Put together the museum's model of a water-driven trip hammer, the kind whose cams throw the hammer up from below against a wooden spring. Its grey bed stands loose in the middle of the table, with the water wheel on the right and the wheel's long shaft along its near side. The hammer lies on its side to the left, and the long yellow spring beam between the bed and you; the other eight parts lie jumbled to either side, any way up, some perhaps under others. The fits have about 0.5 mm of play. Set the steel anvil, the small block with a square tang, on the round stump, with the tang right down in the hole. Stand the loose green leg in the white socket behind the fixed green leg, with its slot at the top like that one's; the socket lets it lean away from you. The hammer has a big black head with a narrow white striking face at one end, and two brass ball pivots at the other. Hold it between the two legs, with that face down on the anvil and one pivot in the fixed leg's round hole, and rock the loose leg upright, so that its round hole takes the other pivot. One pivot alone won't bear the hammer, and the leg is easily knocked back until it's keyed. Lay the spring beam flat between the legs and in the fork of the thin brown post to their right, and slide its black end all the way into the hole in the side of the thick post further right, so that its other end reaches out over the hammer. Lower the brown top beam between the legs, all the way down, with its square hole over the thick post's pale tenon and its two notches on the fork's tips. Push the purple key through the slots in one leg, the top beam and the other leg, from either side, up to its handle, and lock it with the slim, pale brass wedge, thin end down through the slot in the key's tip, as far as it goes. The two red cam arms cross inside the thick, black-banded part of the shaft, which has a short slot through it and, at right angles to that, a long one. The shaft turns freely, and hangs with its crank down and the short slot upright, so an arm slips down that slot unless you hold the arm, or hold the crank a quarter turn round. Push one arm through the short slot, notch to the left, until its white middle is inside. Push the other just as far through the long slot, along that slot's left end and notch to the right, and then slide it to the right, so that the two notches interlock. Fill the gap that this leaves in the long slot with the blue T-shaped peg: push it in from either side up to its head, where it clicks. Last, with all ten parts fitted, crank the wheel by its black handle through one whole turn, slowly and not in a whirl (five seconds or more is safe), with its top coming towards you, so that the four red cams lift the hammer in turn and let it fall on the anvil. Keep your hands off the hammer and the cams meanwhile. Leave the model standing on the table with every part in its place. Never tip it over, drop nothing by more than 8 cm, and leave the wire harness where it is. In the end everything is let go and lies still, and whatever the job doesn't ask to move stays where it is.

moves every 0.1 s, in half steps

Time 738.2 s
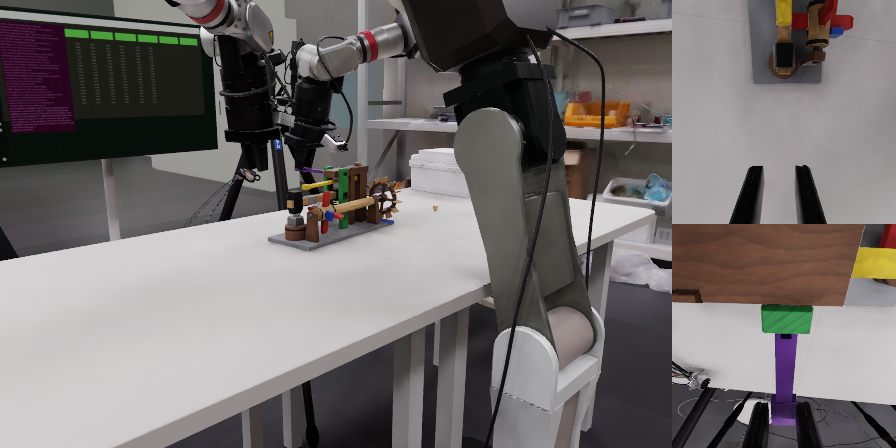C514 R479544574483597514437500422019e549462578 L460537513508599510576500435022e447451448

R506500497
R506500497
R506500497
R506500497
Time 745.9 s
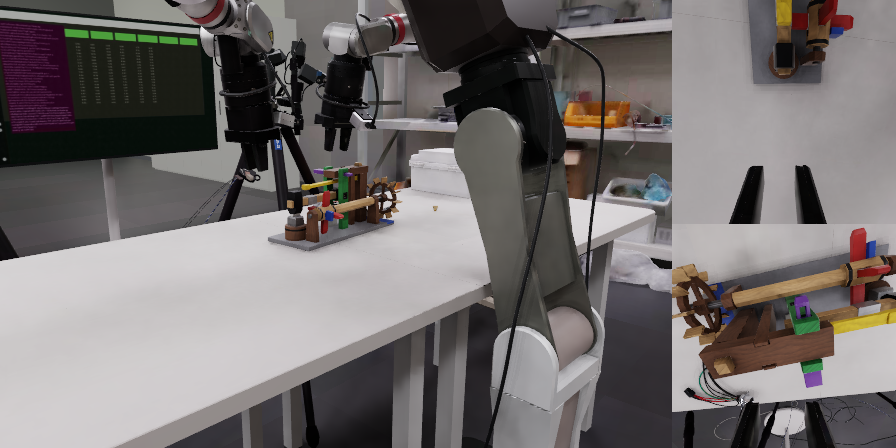C514 R501533570487599510418495443036e564454592 L460537513508599510576500435022e447451448

R588496569487552496507e580470544
R586498570489546496500
R587504567490544498500
R587508567491542497500
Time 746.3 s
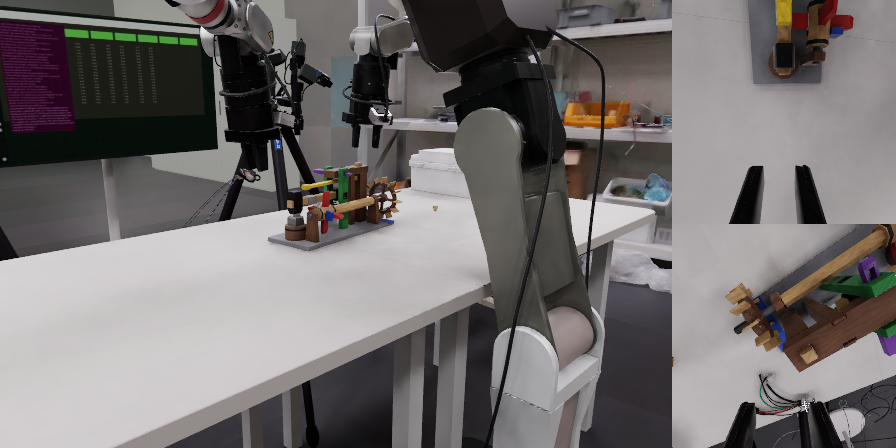C514 R520533584492600506403494475040e581449600 L460537513508599510576500435022e447451448

R587514567493540495500
R585516566493538495500
R585520566493536497500
R586524570495534497500
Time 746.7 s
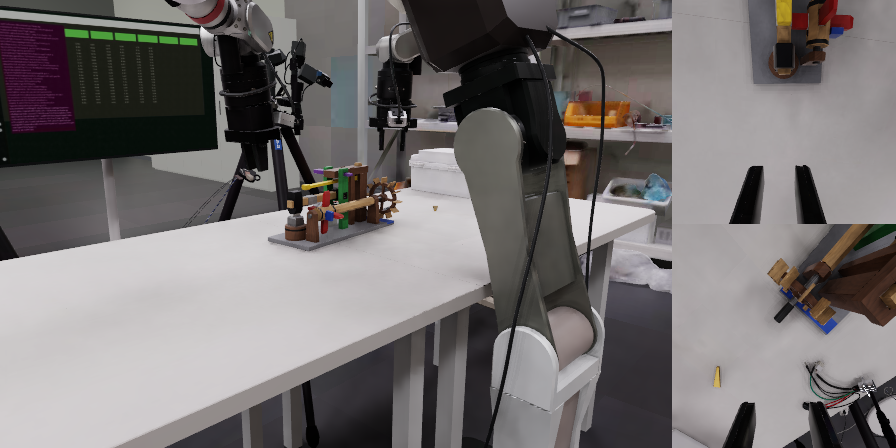C514 R537537597497600502400497501040e596446601 L460537513508599510576500435022e447451448

R585532568495530497500
R583536566495526497500
R583542564497518496500
R581548562500512498500e539516488
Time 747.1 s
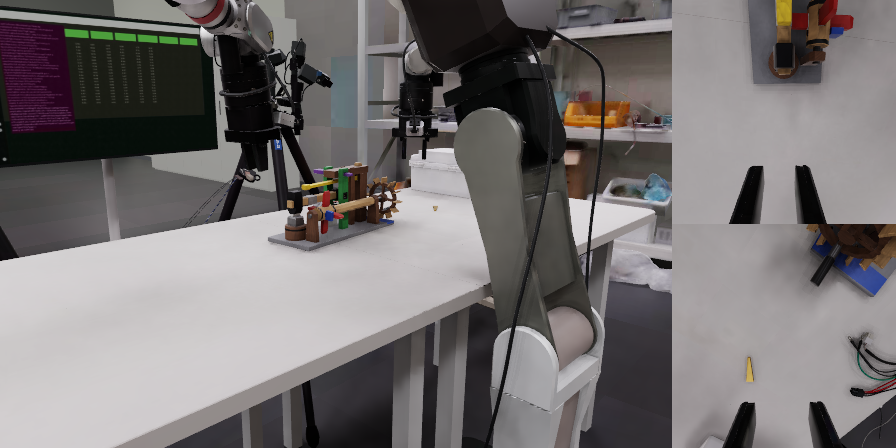C514 R554545610499600500401499516040e606445600 L460537513508599510576500435022e447451448

R576562557500508498500e530528485
R571570552
R555582544
R548590537
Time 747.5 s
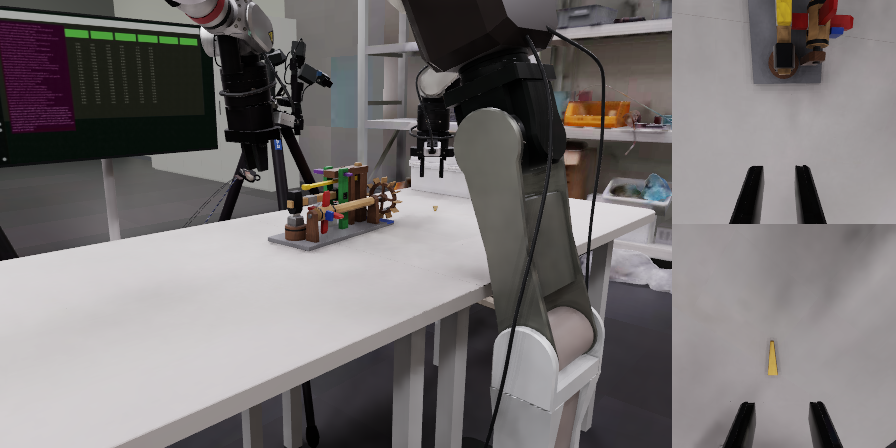C514 R567560621499600500402499519040e608453597 L460537513508599510576500435022e447451448

R529588520
R518582509
R505546503
R502514502
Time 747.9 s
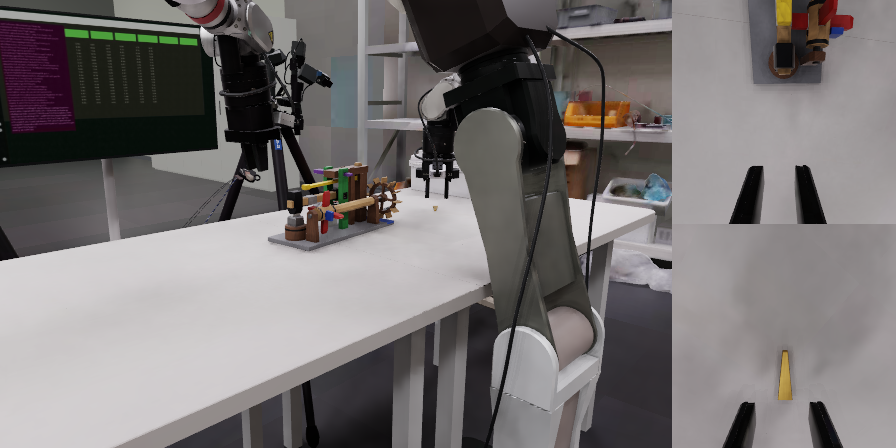C514 R571573623500600499402500519040e604462594 L460537513508599510576500435022e447451448

R497500505
hold
hold
hold
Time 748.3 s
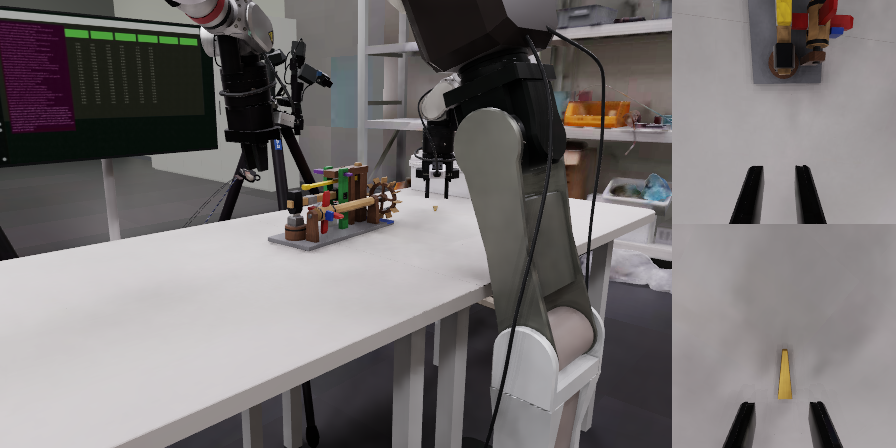C514 R571573623500600499402500519040e603463594 L460537513508599510576500435022e447451448

R496510503500498502486
R496522503500496500486
R500530500500498500492
R502530498
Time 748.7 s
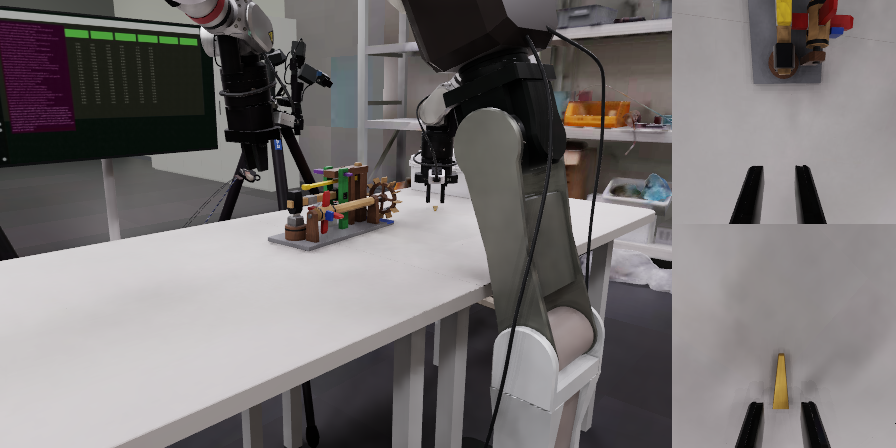C514 R570577623499600500402499517026e601466593 L460537513508599510576500435022e447451448

R504518497
R502506498
hold
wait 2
R500504500
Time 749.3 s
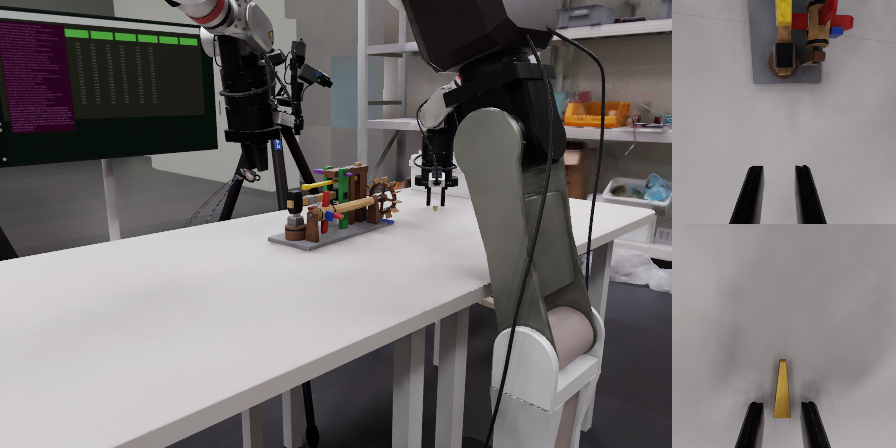C514 R570579623499600500402499518026e600468592 L460537513508599510576500435022e447451448

R500506500
R500506500
hold
R500502500
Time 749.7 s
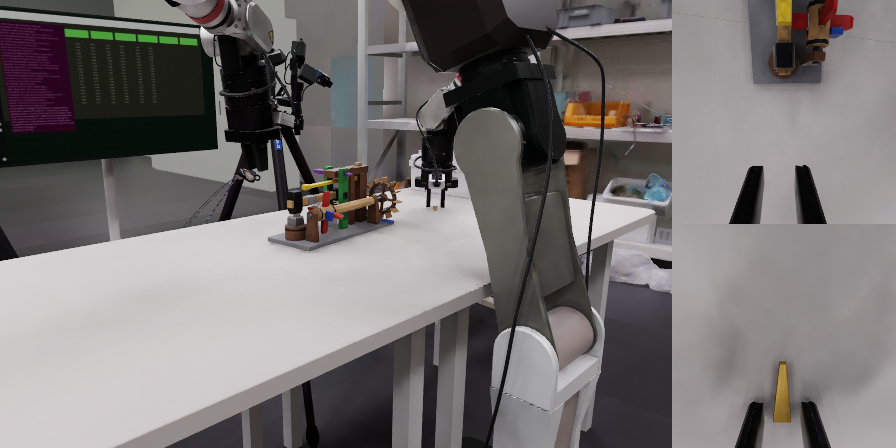C514 R570580623499600500402499518026e599468591 L460537513508599510576500435022e447451448

R500504500
hold
R502504500
hold
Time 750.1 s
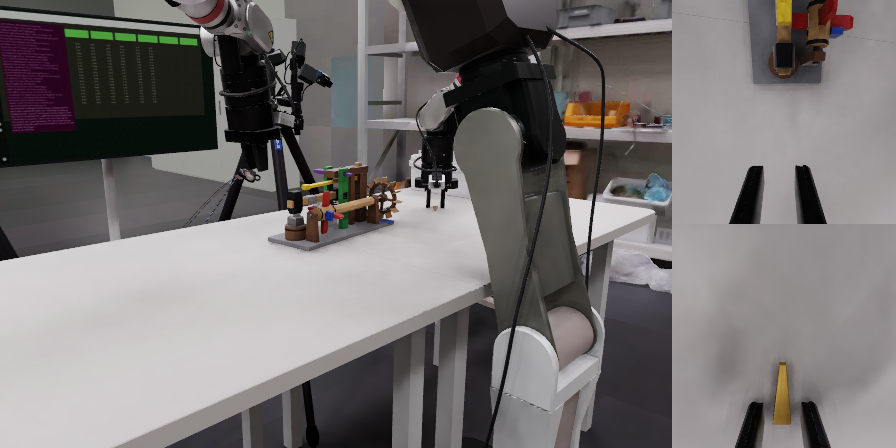C514 R570580623499600500402499518026e599469591 L460537513508599510576500435022e447451448

R500500500
hold
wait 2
R500500500500500500479
R500500500500500500479
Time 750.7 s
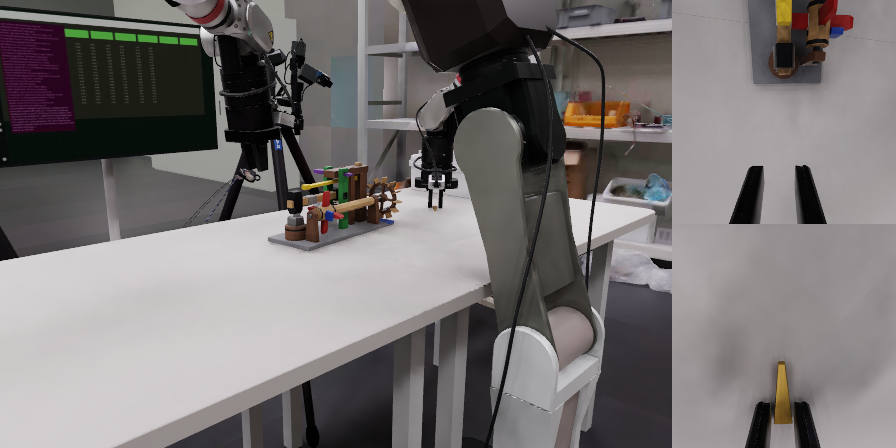C514 R570580623499600500402499518015e599469591 L460537513508599510576500435022e447451448

R500500500500500500490
R500500500500500500493
R500500500500500500493
R500500500500500500493
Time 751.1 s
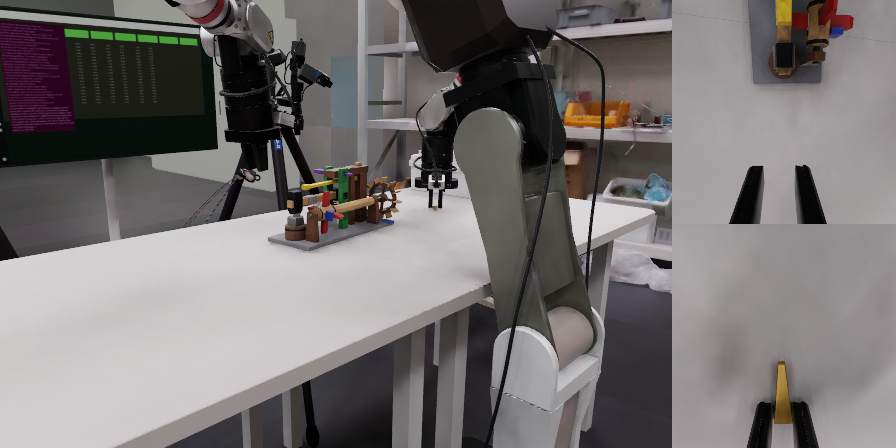C514 R570580623499600500402499518014e599468591 L460537513508599510576500435022e447451448

R500488500
R500476500
R503450504
R499432504
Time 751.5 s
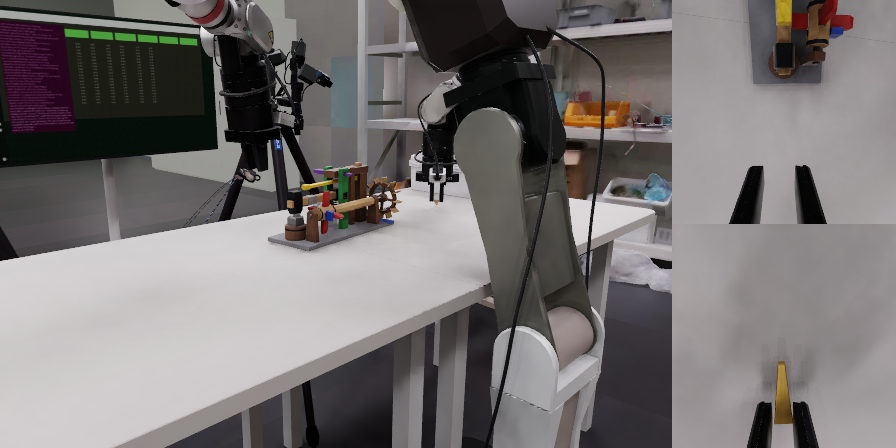C514 R571574623499600499402499518014e603464593 L460537513508599510576500435022e447451448

R497454507
R497486505
hold
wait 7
R495502466485484519490
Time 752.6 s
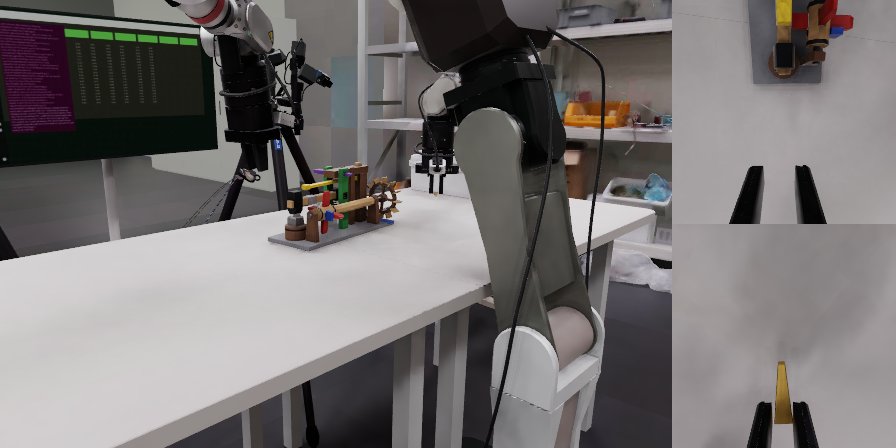C514 R569570622496600497401497515014e606460595 L460537513508599510576500435022e447451448

R489506433469468535490
R499510419475460532490
R497510415487452530490
R495510414505448509490
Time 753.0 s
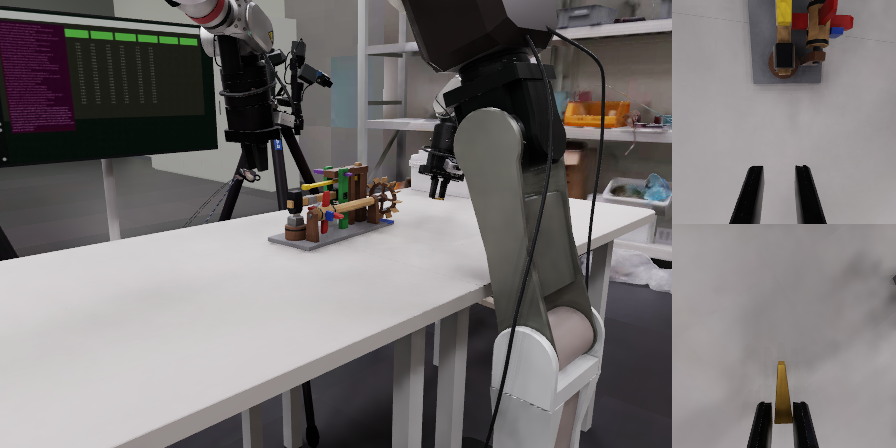C514 R568572606480596480404477484014e612462592 L460537513508599510576500435022e447451448

R498510419525450490490
R492508424529454481490
R495504454520474485490
R491504455524476482490
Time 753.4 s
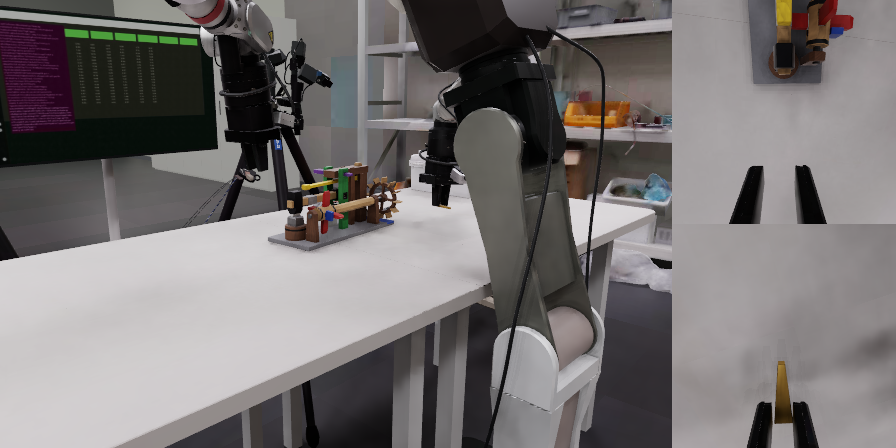C514 R568573594496600495410495457014e611461593 L460537513508599510576500435022e447451448

R495520470518484487490
R490536475502492498490
R504530501
R504522497e502520488
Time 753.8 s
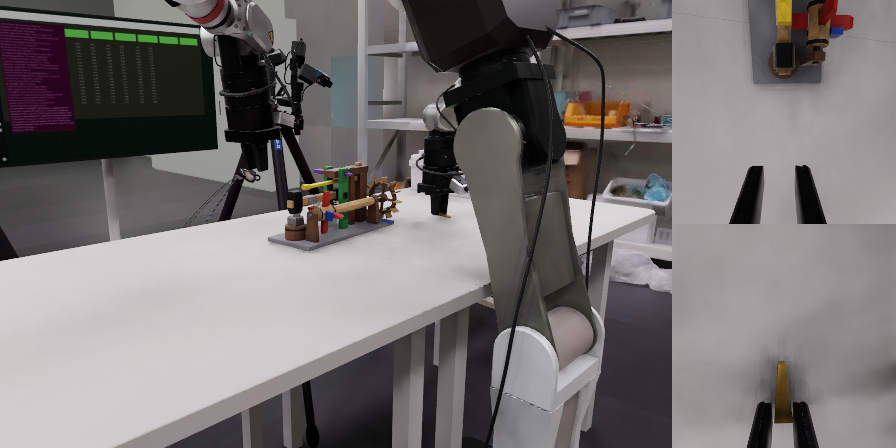C514 R567578591500600500412500452014e607465592 L460537513508599510576500435022e447451448

R504512497e506514489
R504504497
hold
hold
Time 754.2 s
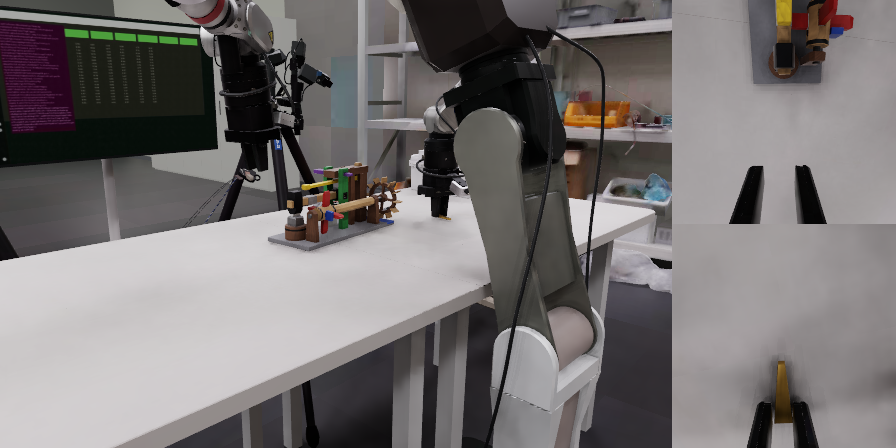C514 R567579591500600499412499452014e608467590 L460537513508599510576500435022e447451448

R502500498500500500514
R502500498500500500512
R502500498500500500509
hold
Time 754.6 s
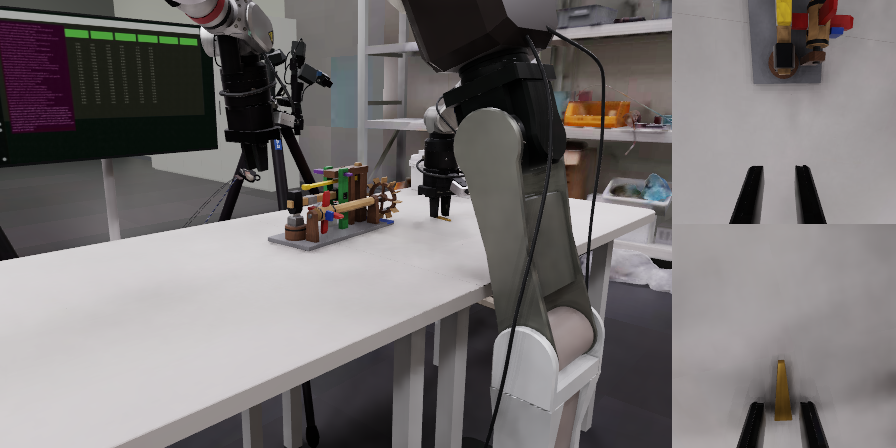C514 R567579591500600499412500452025e609466591 L460537513508599510576500435022e447451448

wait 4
R500472500
R500442500
R497458505500520500500
R495484505498540498500
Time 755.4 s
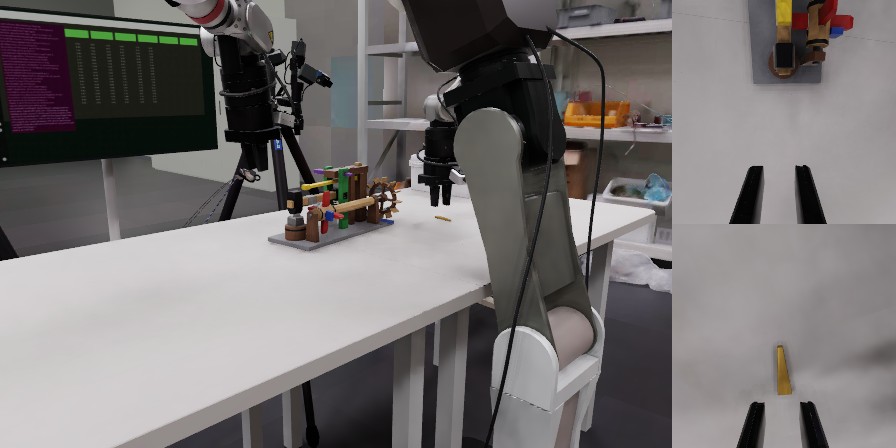C514 R567572591500600499408500462025e611462592 L460537513508599510576500435022e447451448

R498498498493554495500
R500500498493564493500
R498502500495566493500
R498502500495566493500
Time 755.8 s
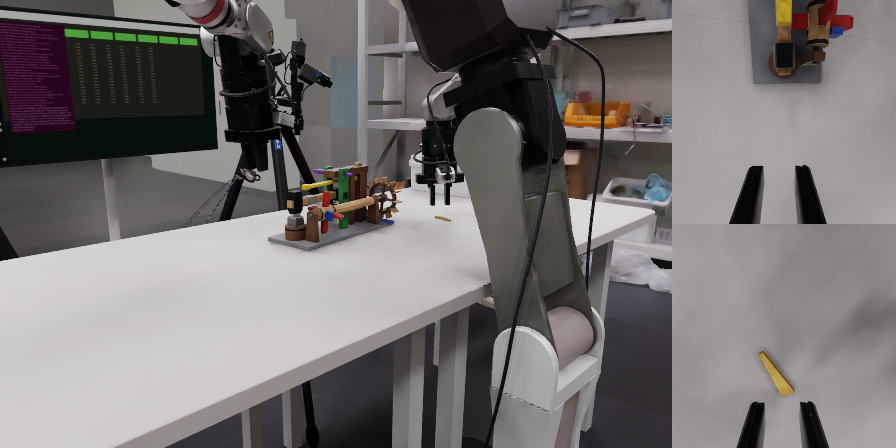C514 R567572591504600494400504507025e611464591 L460537513508599510576500435022e447451448

R498500500495560493515
R500500500497556492515e502518488
R500502500496558490509e502522486
R500502498496564488500
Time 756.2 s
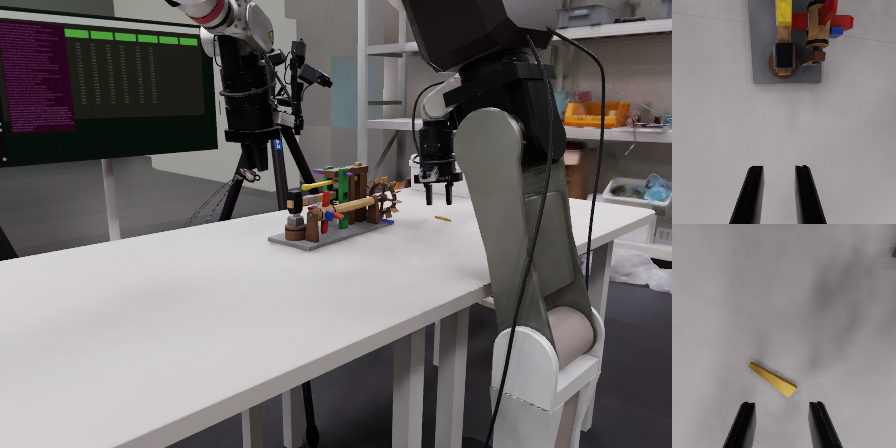C514 R567572591507599489414511549039e611467589 L460537513508599510576500435022e447451448

R498502498498566488500
R498502498498566488500
R500502498498566486500
R500500500498564484500
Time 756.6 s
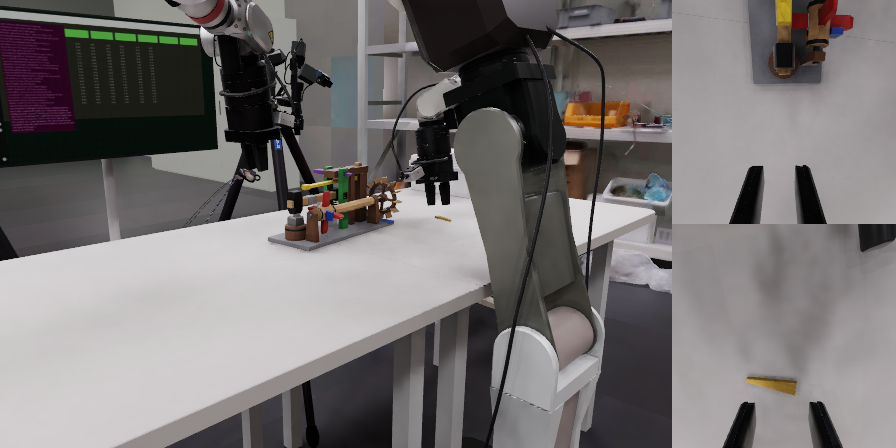C514 R567572591510598484449519584039e609470588 L460537513508599510576500435022e447451448

R498500498500564484500
R496500501500564484500
R496500501500564484500
R496500503501564482500
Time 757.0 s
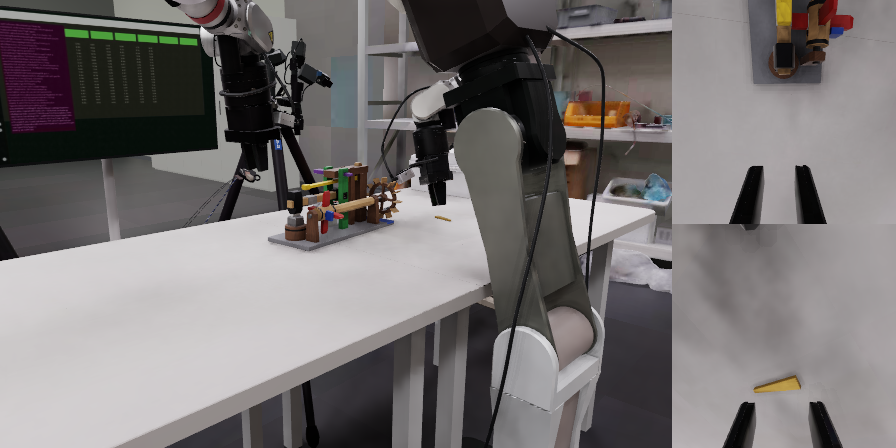C514 R568572591513597478497523597039e607472587 L460537513508599510576500435022e447451448

R494500501503564481500
R494500501503564481500
R496498501503562479500
R494498501503562479500
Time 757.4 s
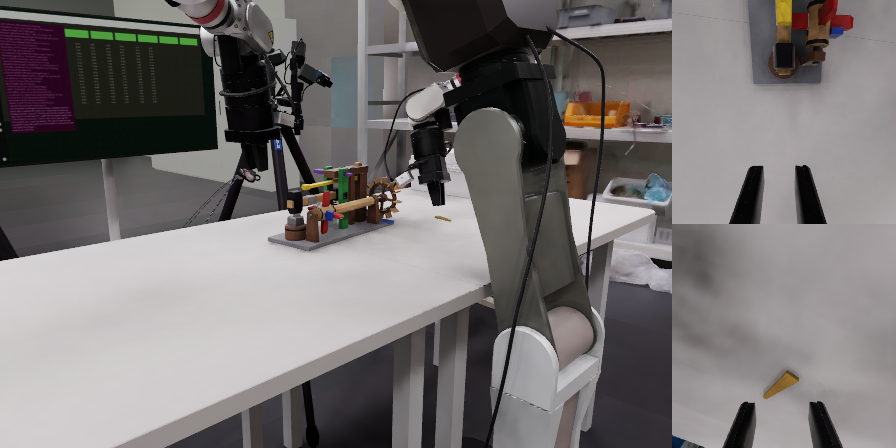C514 R568572590517595473545517588039e604475586 L460537513508599510576500435022e447451448

R492500501503562479500
R496500501505562477500
R494500503505560477500
R492500503505560477500
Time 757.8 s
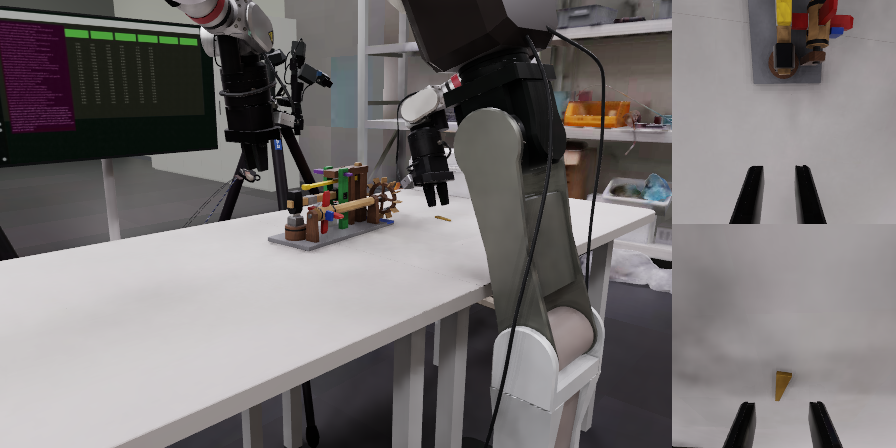C514 R568572591520593468581503558039e600476585 L460537513508599510576500435022e447451448

R492498503502534486500
R494498501500508498500e491494507
R496500501e497492509
hold
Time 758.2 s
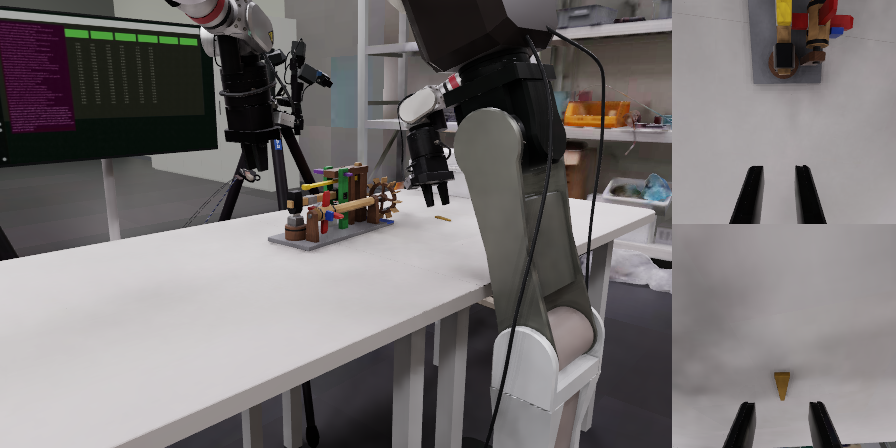C514 R567572591520592466587500550039e598476586 L460537513508599510576500435022e447451448

R496500503
R496498503
hold
hold
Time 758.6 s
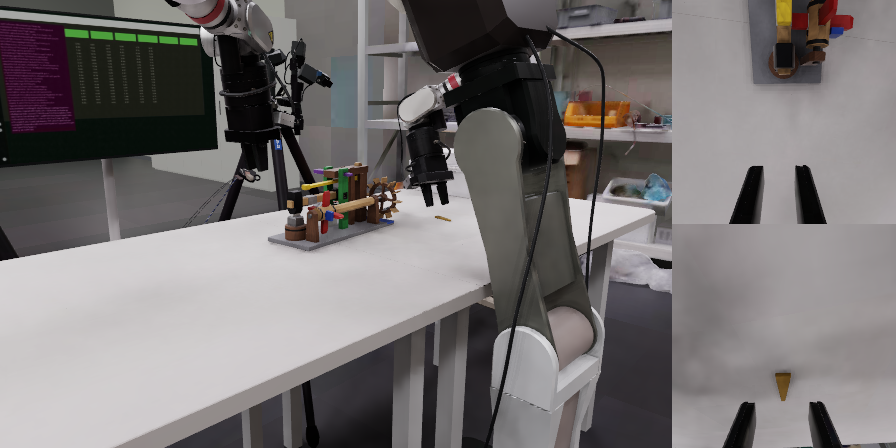C514 R567572591519592466587500550039e598476586 L460537513508599510576500435022e447451448

hold
hold
R500512500500498500487
R500524500500498500487
R500530498500500498492
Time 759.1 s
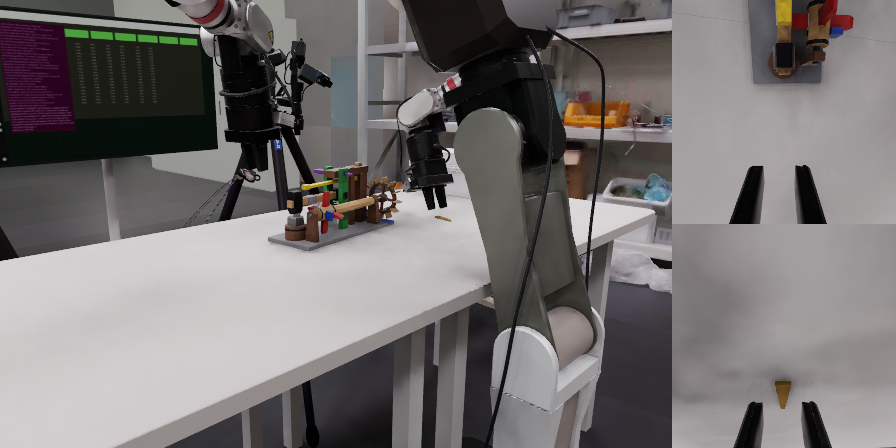C514 R567575591520592466586500551027e596477585 L460537513508599510576500435022e447451448

R500530498
R500518498
R500506500
hold
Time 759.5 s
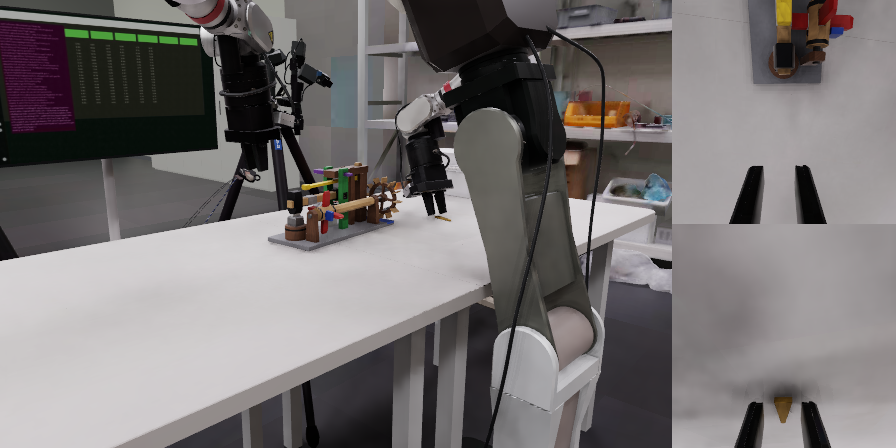C514 R567578591520592466586500550027e593478583 L460537513508599510576500435022e447451448

hold
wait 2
R500502500
R500504500
R500504500
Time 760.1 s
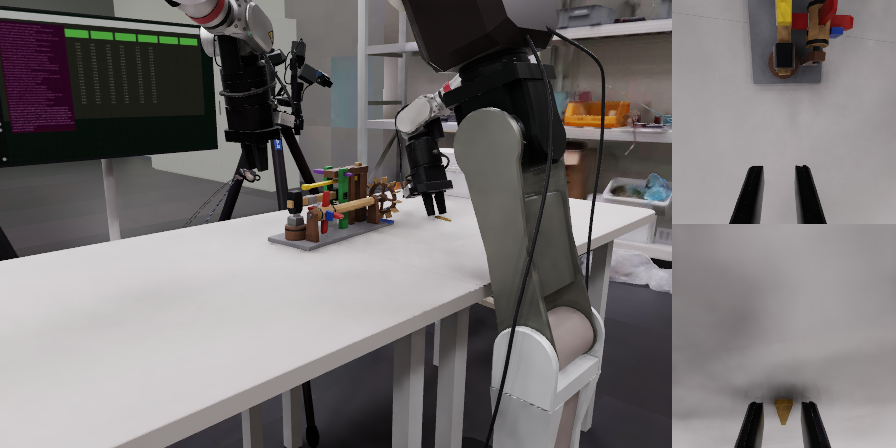C514 R567578591520592466586500550027e593479583 L460537513508599510576500435022e447451448

R500504500
hold
R500504500
hold
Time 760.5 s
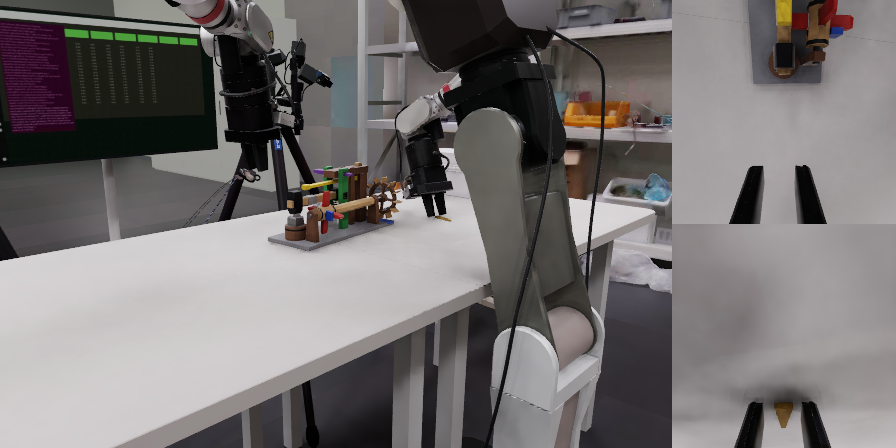C514 R567579591520592466586500550027e592479583 L460537513508599510576500435022e447451448

R500504500
hold
Re499494506
Re499492508
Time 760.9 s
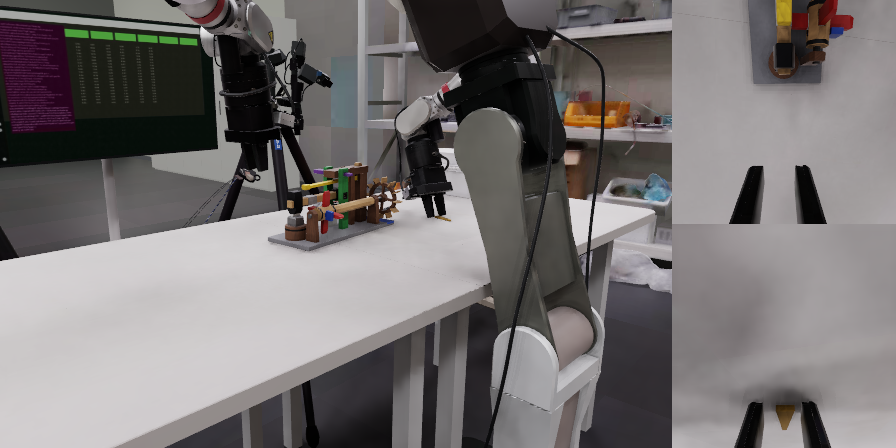C514 R567579591520592466586500550027e591479583 L460537513508599510576500435022e447451448

hold
R500500500
R500500500
hold
